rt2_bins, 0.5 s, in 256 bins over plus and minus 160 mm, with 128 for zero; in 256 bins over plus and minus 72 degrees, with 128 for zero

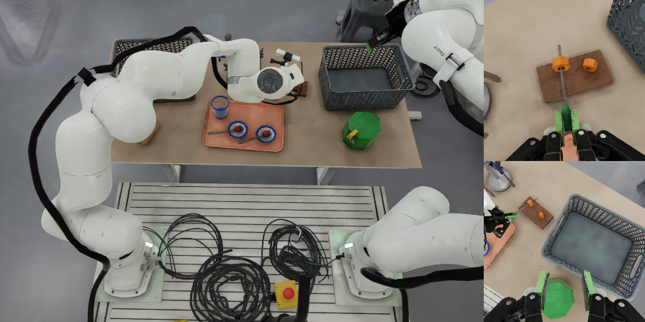R 517 -368 345, 39 22 -90, 50 -87 0, 40. L 561 -121 70, 55 -21 -81, -35 -94 1, 10. Camera -226 25 1047, 45 0 -89, 1 -100 1

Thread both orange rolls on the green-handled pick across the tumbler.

0 128 128 128 128 128 128 129 109 148 121 128 128 83 255
